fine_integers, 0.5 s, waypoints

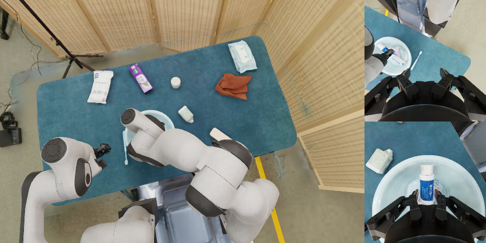R 397 75 65, -11 -22 -97, -89 45 0, 46. L 304 309 294, 1 0 -100, -47 88 0, 85. Camera 169 -19 1227, 23 -4 -97, -19 -98 0
39736,7470,6462,15346,-24845,1939,4607,30406,30864,29387,-7571,30444,-62,8495

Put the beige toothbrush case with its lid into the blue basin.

39619,7315,6608,15349,-24841,1932,5958,30407,30836,29403,-7617,30500,8,8500
